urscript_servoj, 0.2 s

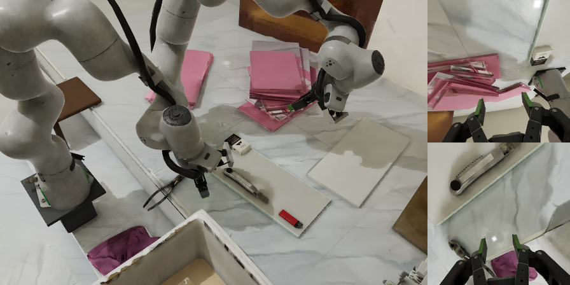R joints 46 5 -1 -151 24 164 -42, 328 101 78, 2 19 -98, 91 -41 -6, 53. L joints 45 18 -12 -110 21 91 22, 327 544 194, -64 -5 -77, 7 -100 0, 73. Camera 879 -331 970, -54 47 -70, 66 75 0
servoj([0.8020, 0.0858, -0.0106, -2.6370, 0.4236, 2.8564, -0.7349]) # right
rq_move(101) # right
servoj([0.7806, 0.3144, -0.2074, -1.9191, 0.3711, 1.5820, 0.3871]) # left
rq_move(44) # left

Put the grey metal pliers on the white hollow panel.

servoj([0.7923, 0.0078, 0.0280, -2.7438, 0.5505, 2.8901, -0.9558]) # right
rq_move(86) # right
rq_move(42) # left
